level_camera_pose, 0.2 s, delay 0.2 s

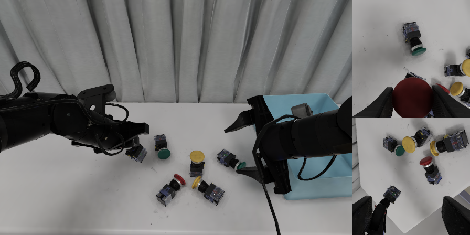R 115 355 316, -53 72 46, 24 64 -72, 71. L -112 405 383, 30 81 50, 95 -30 -8, 37. Camera 569, 0 66 75, 100 1 0
R529589329447572546524564428071 L472601346530581550595470492037

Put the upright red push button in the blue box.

R519590334432567529498538407070 L489593340550568554576436511024
